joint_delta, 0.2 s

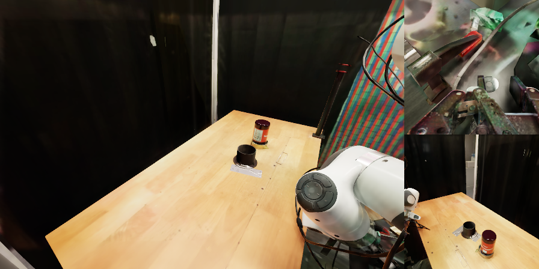R joints 29 28 18 -139 -8 120 8, 158 202 3, -50 -52 -69, -74 67 2, 37. Camera 350 660 472, 56 -67 -49, -77 -64 -1

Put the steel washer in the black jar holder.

R508469501471483514503499
